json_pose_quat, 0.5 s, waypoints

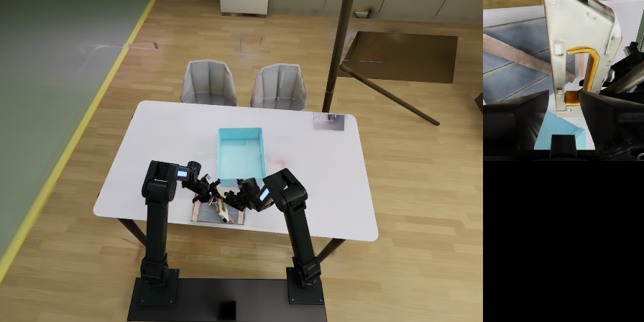R 335 33 114, 24 70 -67, 11 67 74, 32. L 354 73 118, -10 -65 -75, -27 74 -61, 20. Camera -152 -27 1216, 54 -1 -84, -1 -100 0
{"right": {"position": [0.335, 0.033, 0.114], "rotation": [0.087, 0.099, 0.909, 0.395], "gripper": 0.032}, "left": {"position": [0.354, 0.073, 0.118], "rotation": [0.097, 0.113, -0.928, 0.340], "gripper": 0.020}}

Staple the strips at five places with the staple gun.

{"right": {"position": [0.357, -0.146, 0.190], "rotation": [0.189, 0.065, 0.886, 0.419], "gripper": 0.033}, "left": {"position": [0.357, 0.129, 0.110], "rotation": [0.049, -0.006, -0.982, 0.181], "gripper": 0.000}}
